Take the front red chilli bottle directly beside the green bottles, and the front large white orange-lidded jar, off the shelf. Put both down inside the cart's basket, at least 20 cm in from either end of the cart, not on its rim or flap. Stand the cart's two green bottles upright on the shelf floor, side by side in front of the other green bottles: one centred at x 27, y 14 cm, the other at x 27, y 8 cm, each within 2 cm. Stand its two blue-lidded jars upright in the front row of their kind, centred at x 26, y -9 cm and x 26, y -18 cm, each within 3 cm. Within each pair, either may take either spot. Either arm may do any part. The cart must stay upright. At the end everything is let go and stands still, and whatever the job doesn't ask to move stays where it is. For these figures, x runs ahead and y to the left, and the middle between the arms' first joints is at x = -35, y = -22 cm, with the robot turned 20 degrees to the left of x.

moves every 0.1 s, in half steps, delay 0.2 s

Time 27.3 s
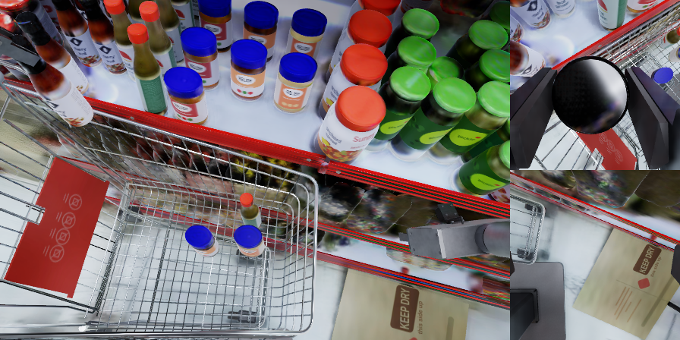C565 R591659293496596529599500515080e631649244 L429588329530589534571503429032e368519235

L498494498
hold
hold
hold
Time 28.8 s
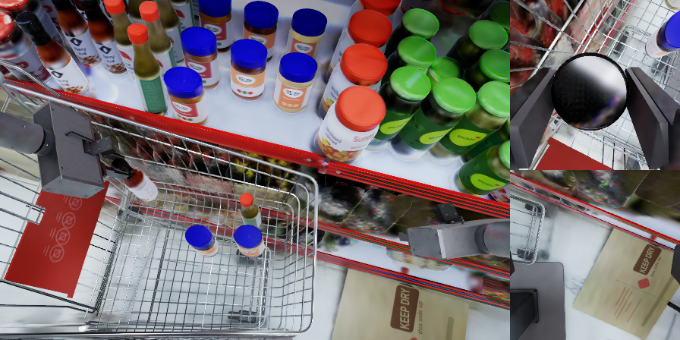C565 R591659293496596529599500515080e631649244 L445676315547587515529501404032e367560253

L510542471e502526502
L501510492
hold
hold
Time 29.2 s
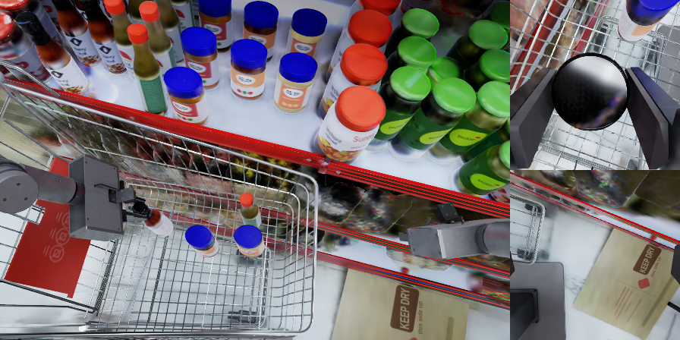C565 R591659293496596529599500515080e631649244 L448685309549586512525499403032e368569254

hold
L500510500498502502490
L502520502
L504524501
L502524498
L500520498
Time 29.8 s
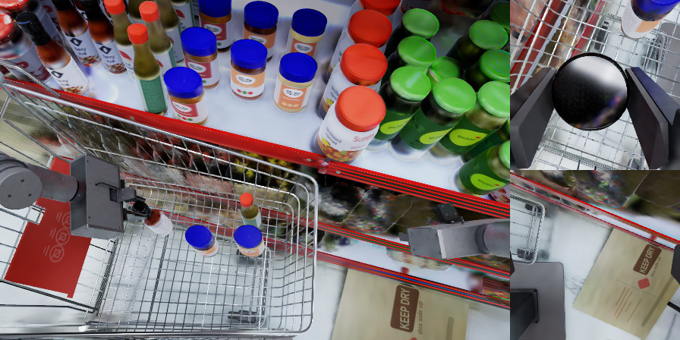C565 R591659293496596529599500515080e631649244 L448688310549587511524499403032e369571255

L500516500
L500508498500500500515
L500502498500500500515
L500502500500500500505
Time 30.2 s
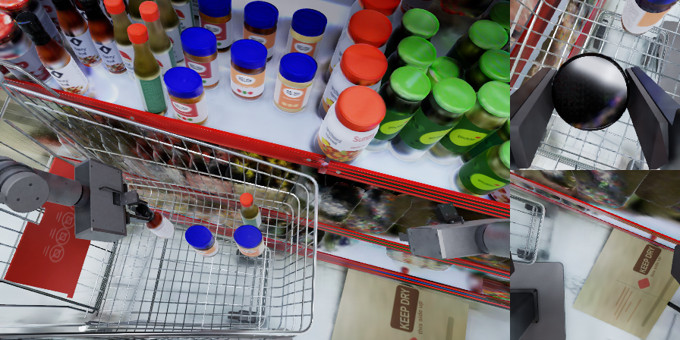C565 R591659293496596529599500515080e631649244 L448691310549587511525499403044e369574255

hold
hold
hold
L494490497
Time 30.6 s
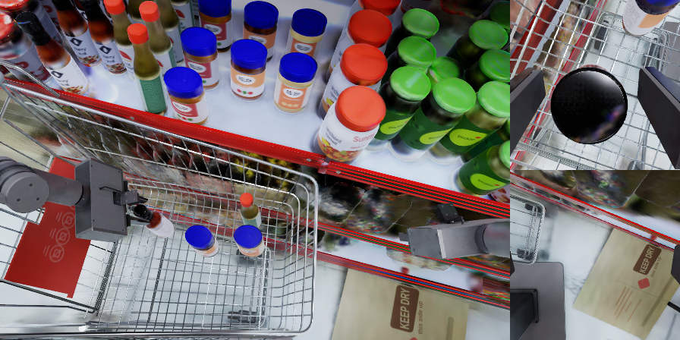C565 R591659293496596529599500515080e631649244 L448691310549587511525499403046e369574255

L488480496
L486476498
L486476500
L486478500
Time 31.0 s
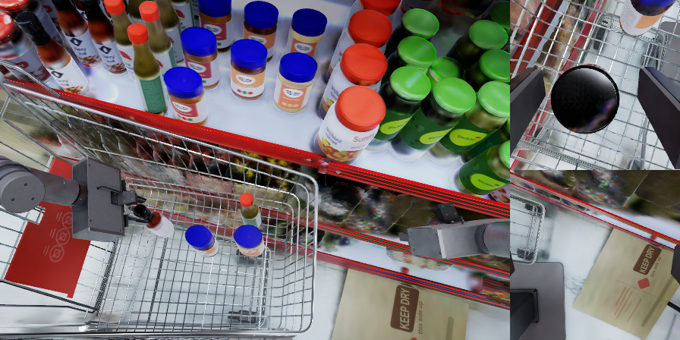C565 R591659293496596529599500515080e631649244 L446688309549586511524499403046e367571254

L486478500
L486476498500500500506
L486476498500500500506
L486476500
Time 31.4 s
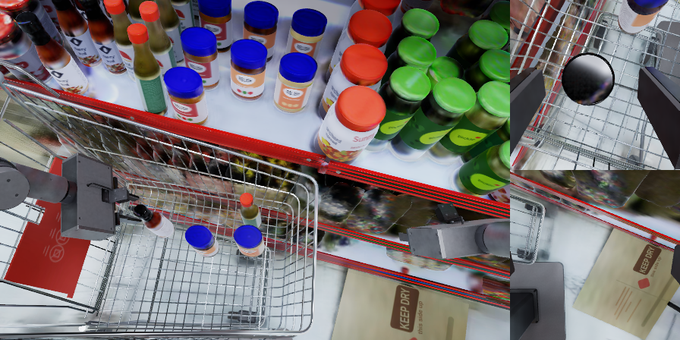C565 R591659293496596529599500515080e631649244 L444684308549587511524499403051e365568253

L486476500
L492486501
L498496502
hold
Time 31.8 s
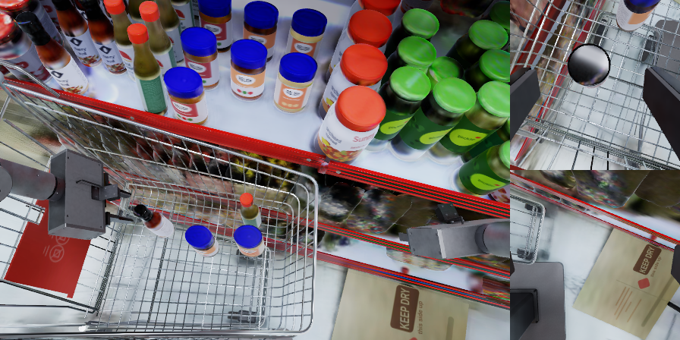C565 R591659293496596529599500515080e631649244 L441679308549587511524499403052e363565251

hold
L514498504500498500500e511498506
L554494516498492500500e547492521
L605490530498488498500e591484538
L649486531498486498500e629480544
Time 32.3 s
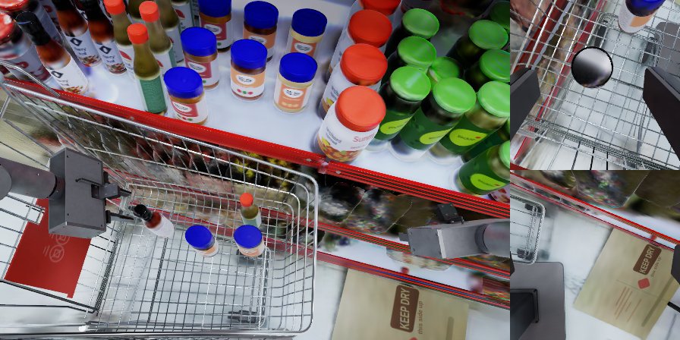C565 R591659293496596529599500515080e631649244 L449678311549586513529498404052e372564255

L675482523498484498500e652478539
L685482510499486496500e658480526
L673486496499488494500e650484513
L642490487499492494500e621488502
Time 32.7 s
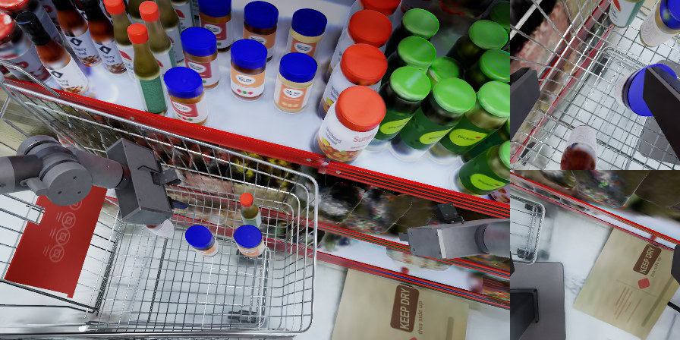C565 R591659293496596529599500515080e631649244 L484674316550584519543494410052e396560260

L589494485500496498500e575494497
L538498492e531498499
L509500497
hold
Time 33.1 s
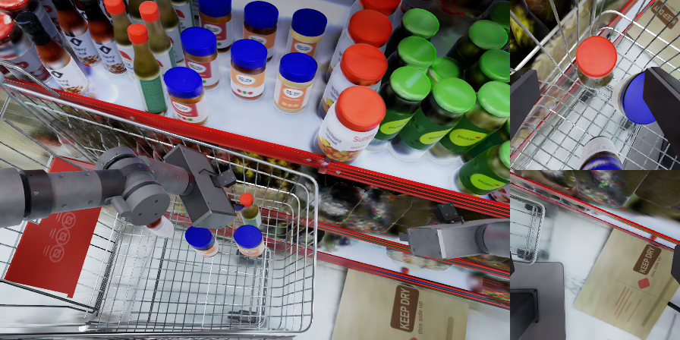C565 R591659293496596529599500515080e631649244 L500673314551583520546493411052e411559261

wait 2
L506510503
L510520503
L512524502500502500500
L514526502
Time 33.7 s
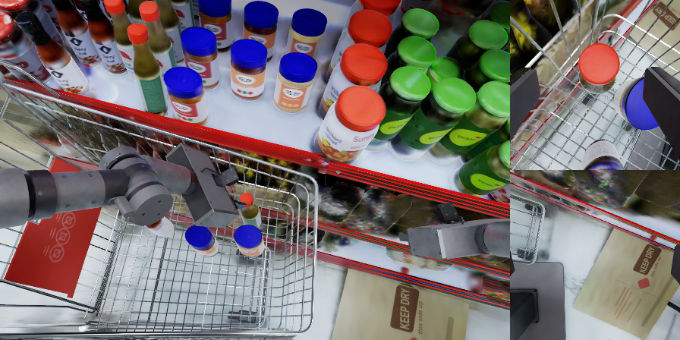C565 R591659293496596529599500515080e631649244 L501675316551583521546494411052e413561261

L514526502
L514524502
L514524502
L516524502
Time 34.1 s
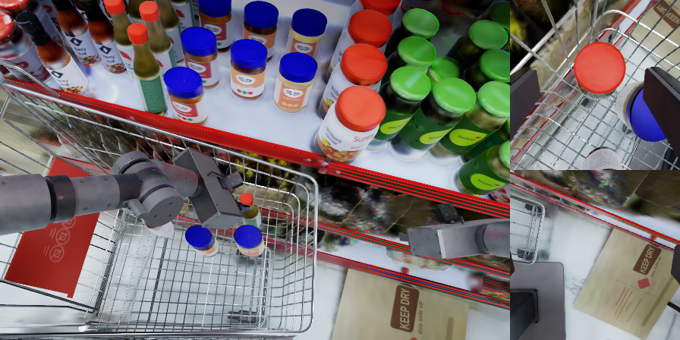C565 R591659293496596529599500515080e631649244 L503680317551583521546494411052e415566262

L516526502
L516526502
L510514500498500502493
L505504497500500502493
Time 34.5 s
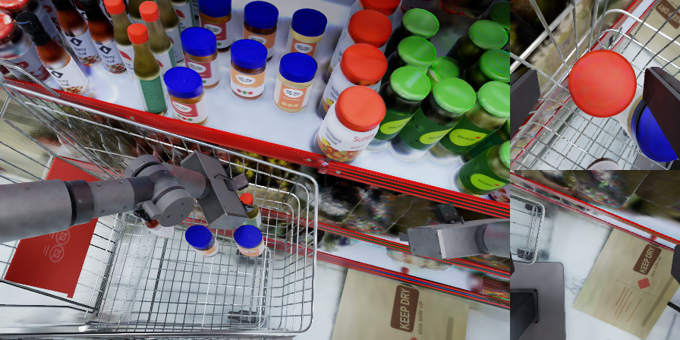C565 R591659293496596529599500515080e631649244 L506685318551583521546494411052e418571262

L502500498500500500485e492508501
L498500500500500500485e490510500
L500502498500500500485
L500502500500500500485
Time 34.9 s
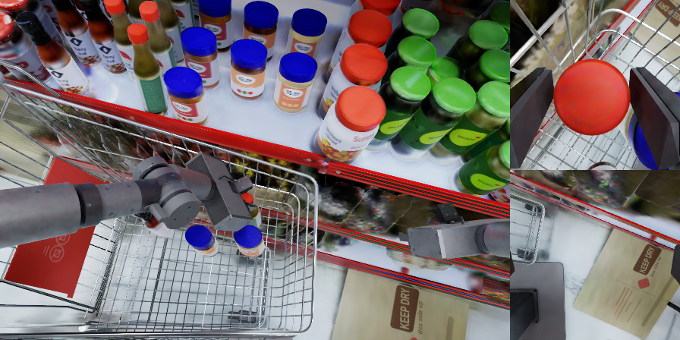C565 R591659293496596529599500515080e631649244 L507685317551584520545494411033e418573261

L500500500500500500485
L500500500500500500493
L500500500500500500493
L498490500500500500493
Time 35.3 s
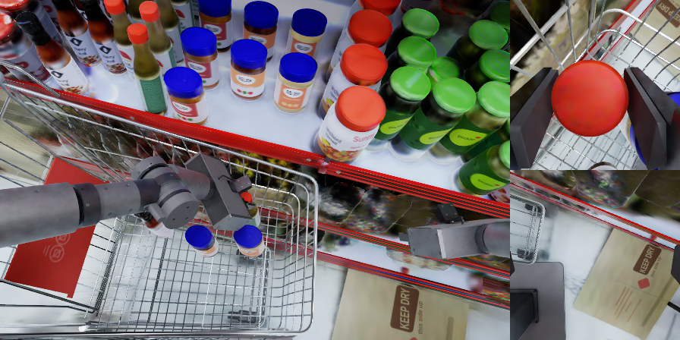C565 R591659293496596529599500515080e631649244 L506685318550584520545494411031e418573261

L498480500
L492476499
L490474502
L486478502
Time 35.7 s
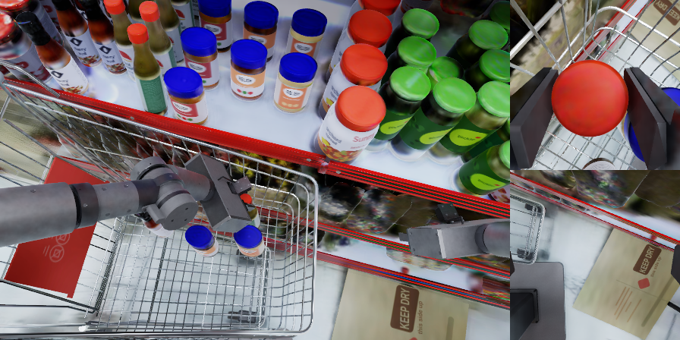C565 R591659293496596529599500515080e631649244 L505682316550584520545494411031e417570262

L482480499
L480482499
L480482499
L480482501e472488500
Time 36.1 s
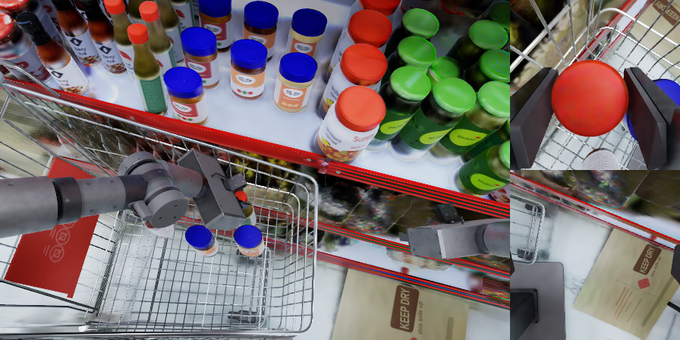C565 R591659293496596529599500515080e631649244 L502679316550584520545494411031e414567262

L480482501e472490500
L482482499
L482480499
L480482499
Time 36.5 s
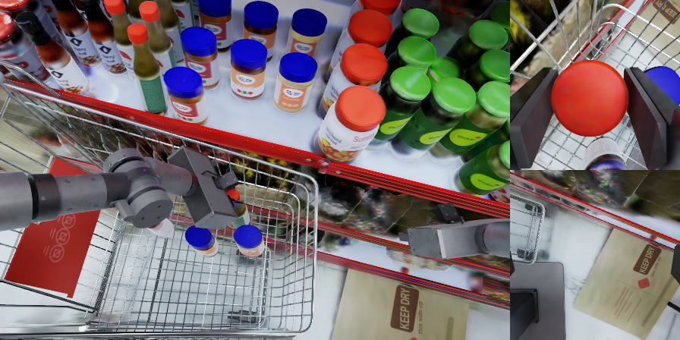C565 R591659293496596529599500515080e631649244 L498676315550584519545494411031e409563262

L480482499
L488488502
L495494503
hold
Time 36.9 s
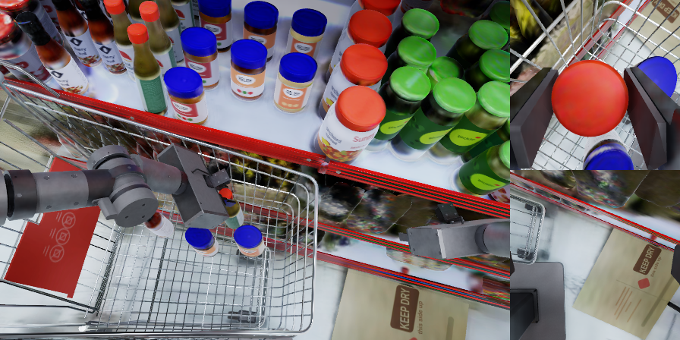C565 R591659293496596529599500515080e631649244 L495673314550584519545494411031e406560261

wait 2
L491484509500498502490e490492498
L461442528497488504490e471464493
L423386551495474507490e448428484
L391334564497464510490e428400469
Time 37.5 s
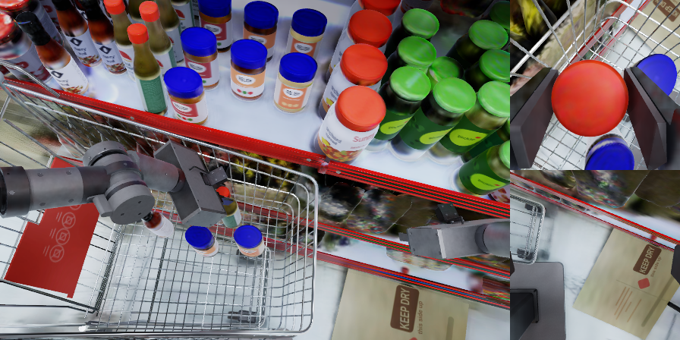C565 R591659293496596529599500515080e631649244 L489665318546586520551493415031e400552259

L371294563500458510490e416384453
L361272551504454511490e413382436
L364270532507454509490e418390427
L379288514509458505490e429408424
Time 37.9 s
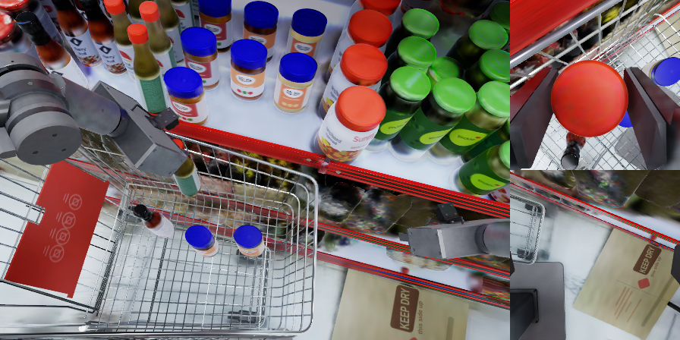C565 R591659293496596529599500515080e631649244 L461623328530590532577497436031e385534250

L405330502510466502490e443432435
L444394497508478501490e464460458
L478458499504492501490e487484482
L496490499
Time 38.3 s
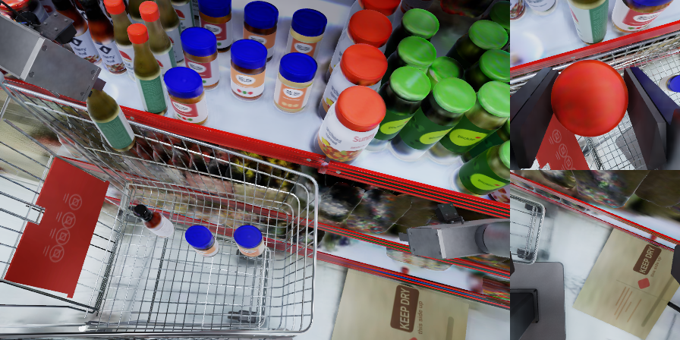C565 R591659293496596529599500515080e631649244 L444594328520589542589501455031e376521240

hold
hold
hold
hold
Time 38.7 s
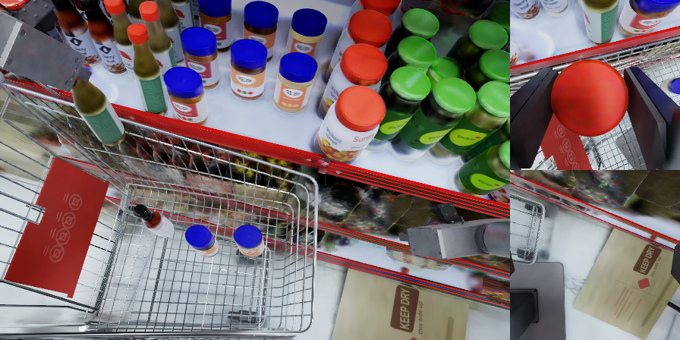C565 R591659293496596529599500515080e631649244 L444593328520589542589501455031e375520239

L500500512
L498500524
L500502526
L500502524
L500502524
L500502526
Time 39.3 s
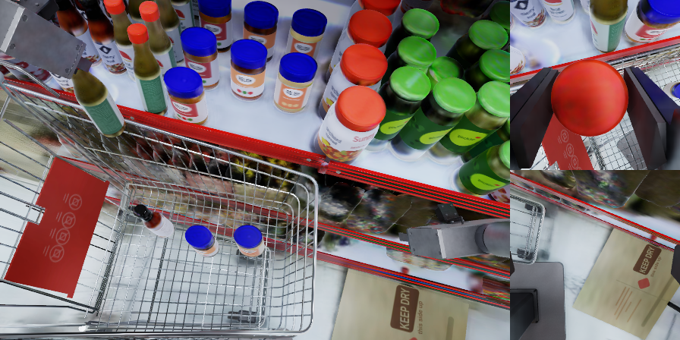C565 R591659293496596529599500515080e631649244 L443593333520589542589501455031e377522241

L502502527
L502502527
L500502524
L500500524
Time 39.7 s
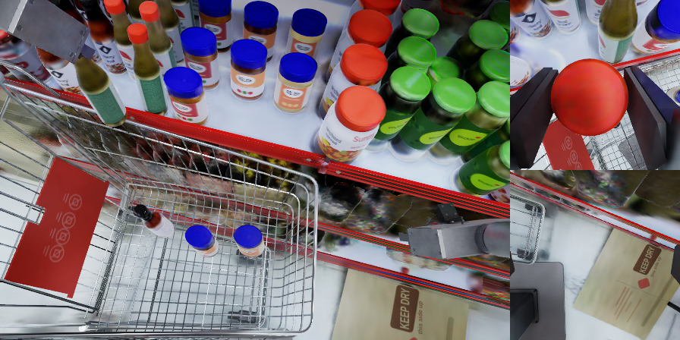C565 R591659293496596529599500515080e631649244 L443593339520589542589501455031e380524244

L500500526
L502502527
L502502527
L502502527
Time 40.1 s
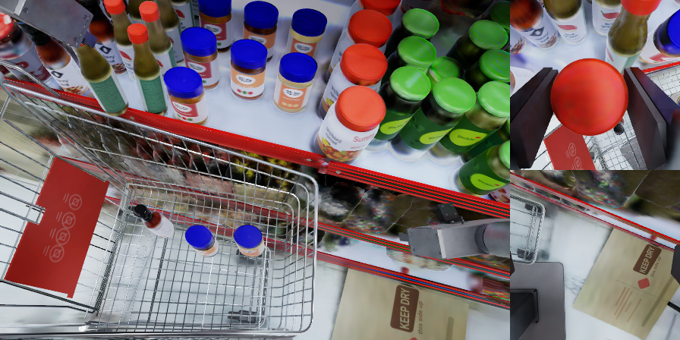C565 R591659293496596529599500515080e631649244 L443593344520589542589501455031e384527247

L502502525
L500504524
L500506526
L502508525
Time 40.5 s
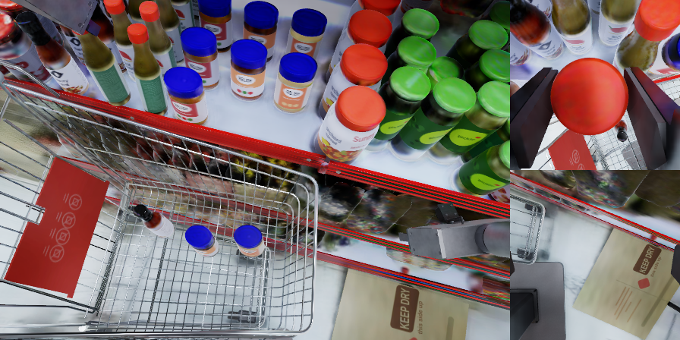C565 R591659293496596529599500515080e631649244 L442593350520589542589501455031e388530250

L503516519
L502522516
L500524510
L502526502
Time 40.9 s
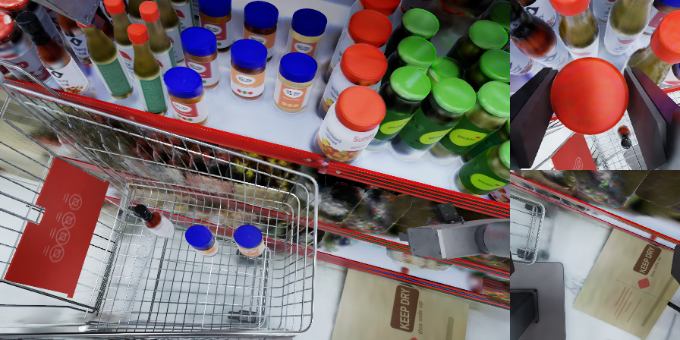C565 R591659293496596529599500515080e631649244 L442596354520589542589501455031e391533252

L500528500
L498528500
L498522500
L500518498
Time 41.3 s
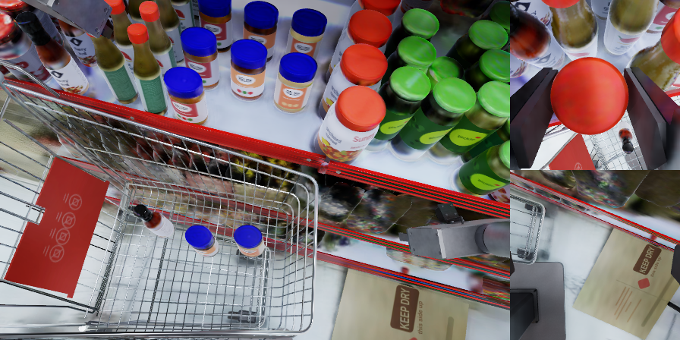C565 R591659293496596529599500515080e631649244 L443602355520589542589502454031e391535253

L500510500502500500515
L498502500502500500515
L498500500500500500505
hold
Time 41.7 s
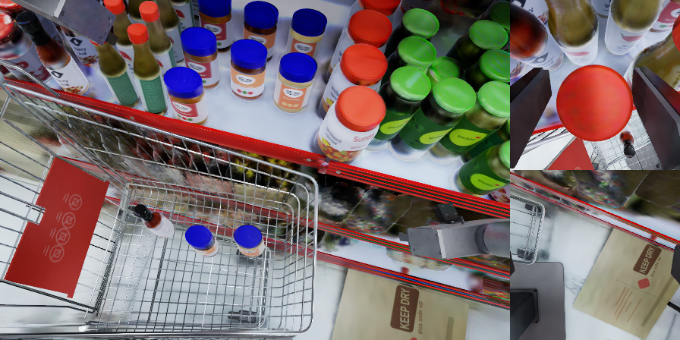C565 R591659293496596529599500515080e631649244 L443603355520588543589502454046e390536253

hold
hold
L497490493
L496480489
L493476491
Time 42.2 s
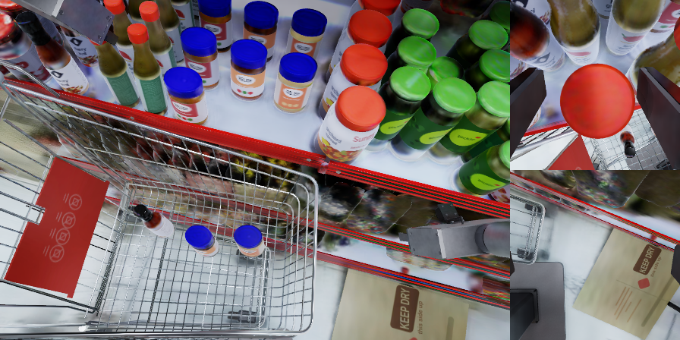C565 R591659293496596529599500515080e631649244 L443603354520588543589502454046e389535252

L493476491
L494474489
L496474489
L493474491500500500507
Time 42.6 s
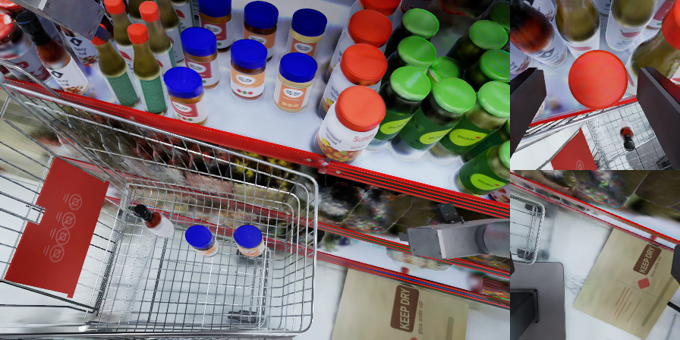C565 R591659293496596529599500515080e631649244 L442598352520588543589502454046e388533251

L494476489500500500507
L496478487
L496478485
L495478483
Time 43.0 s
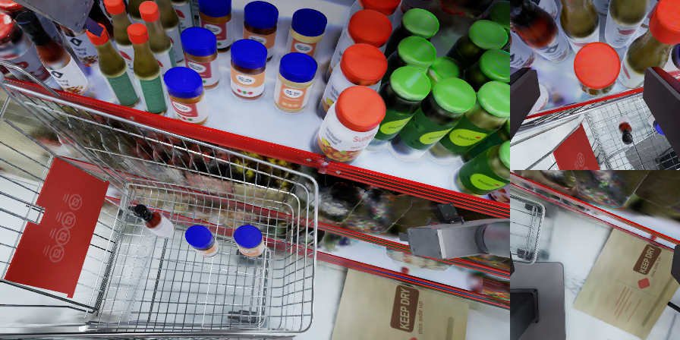C565 R591659293496596529599500515080e631649244 L441593349520588543589502454052e385529248

L495480483
L495482481500500500528
L495484479500500500528
L493484479500500500508
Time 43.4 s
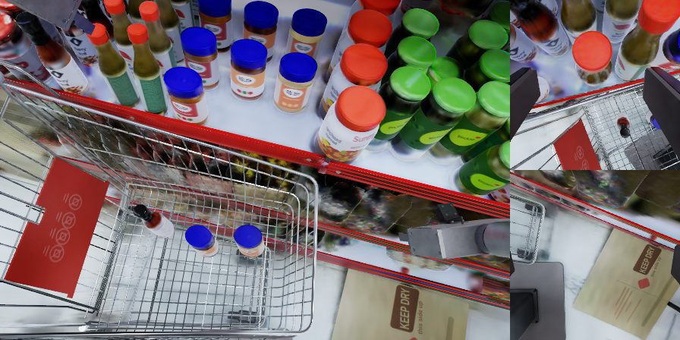C565 R591659293496596529599500515080e631649244 L440589346520588542589502454071e383526246

L493484479
L495484479
L495484479
L496490489
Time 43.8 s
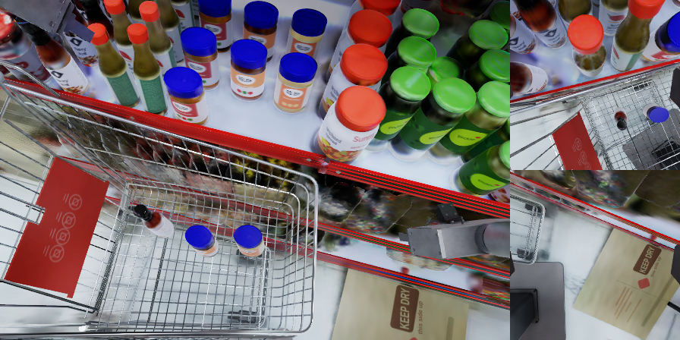C565 R591659293496596529599500515080e631649244 L439586341520588542589502454080e380524244

L498496498
hold
hold
R466504509501494504500e483504505
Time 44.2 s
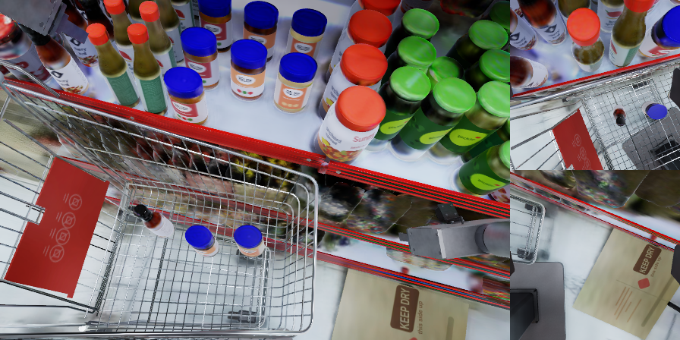C565 R591659293496596529599500515080e628650244 L439585339520588542589502454080e379522242

R379512524506476513500e439516515
R283512528511458520500e391522524
R229502511514448524500e365520526
R243490489515450522500e374512519
R327488480510468516500e414504509
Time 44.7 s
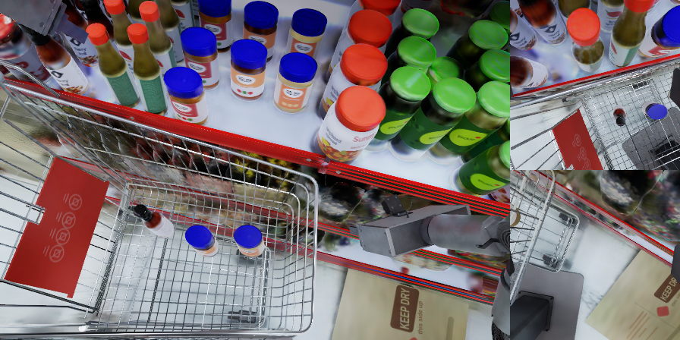C565 R552660298476591533591510541080e615653247 L439585339520588542589502454080e379522242

R427492487503486507500e463500502
R484498496
hold
hold
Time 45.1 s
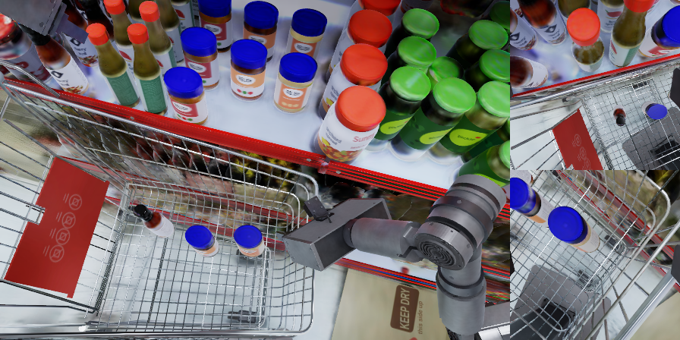C565 R529659295464588532583514554080e599654248 L439585339520588542589502454080e379522242

hold
R477514505e487504494
R419554512500500498500e456512483
R357602508503494492500e420516469
R321632491510486485500e397516458
R318634472519480481500e392512451
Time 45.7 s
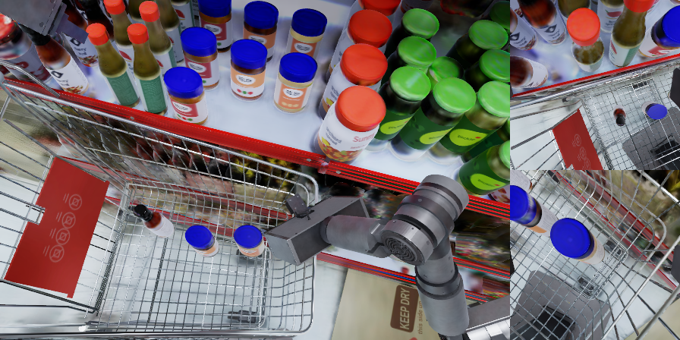C565 R514670299467588535583510554080e592655245 L439585339520588542589502454080e379522242

R344610460523478481500e408506456
R398566464516482488500e440500471
R457522479505492497500e474500488
R491504495
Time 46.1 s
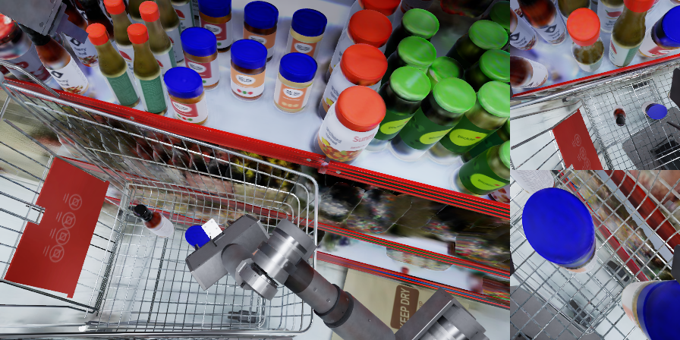C565 R482693294472586543575491566080e576657238 L439585339520588542589502454080e379522242

hold
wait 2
R497510506
R492518511
R492522511
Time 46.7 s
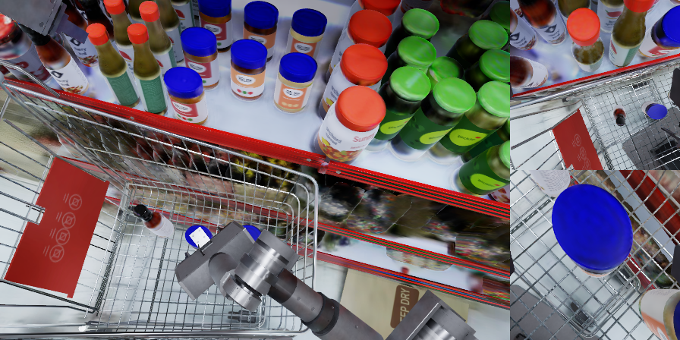C565 R482694294472586543575491566080e573657237 L439585339520588542589502454080e379522242

R492522511
R490522511
R492522511e500492516
R492522511e502492516
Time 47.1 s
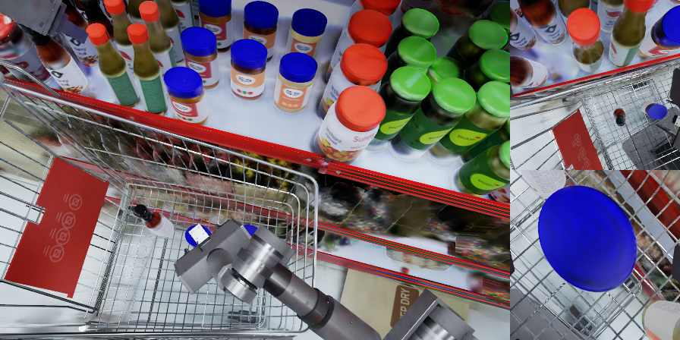C565 R479700297472586543575492565080e573657238 L439585339520588542589502454080e379522242

R494522515
R494522511
R494522511
R497514506500500498494
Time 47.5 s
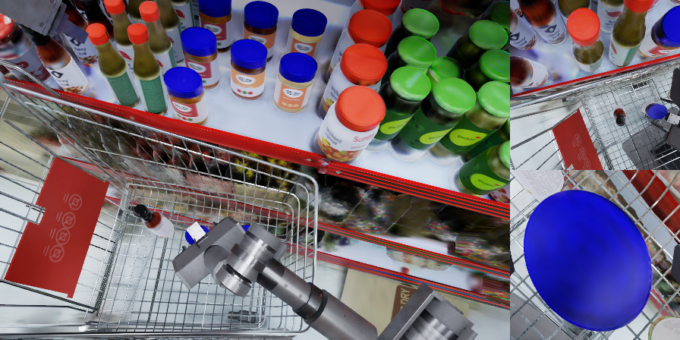C565 R478704300473586543575491565080e573656239 L439585339520588542589502454080e379522242

R500504500500500498494
R498500500500500500487
R498500500500500500487
R500500500500500500487
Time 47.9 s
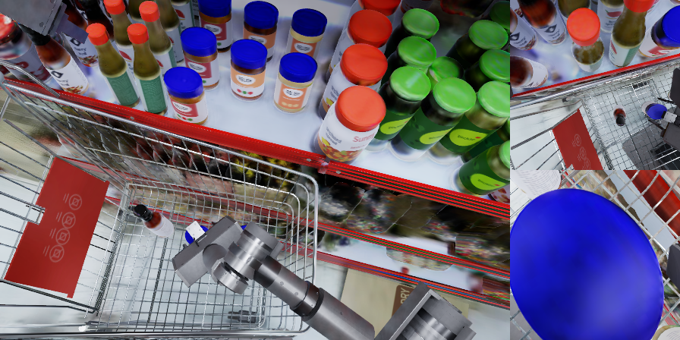C565 R478705300473586543575491565066e572656239 L439585339520588542589502454080e379522242

R500500500500500500487
R500500500500500500487
R500500500500500500487
R500500500500500500494
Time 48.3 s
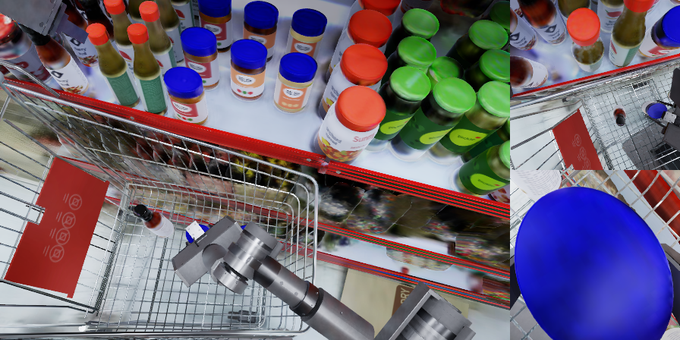C565 R478705300473586544575491565057e572656239 L439585339520588542589502454080e379522242

R500500500500500500494
R500488500500500500494
R500478500500500500504
R498474502
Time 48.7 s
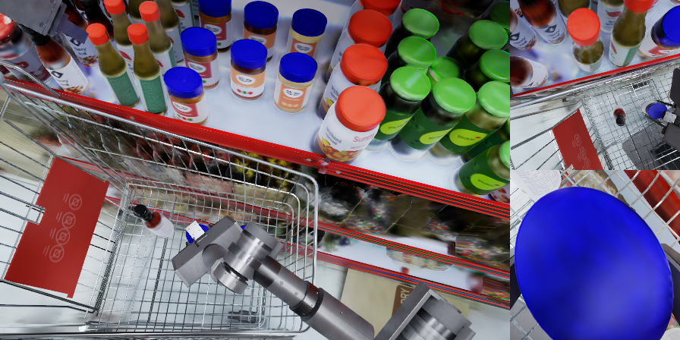C565 R478705300474586543575490565057e572655240 L439585339520588542589502454080e379522242

R498474502e503490521
R496472499e503490523
R498472502
R498474500
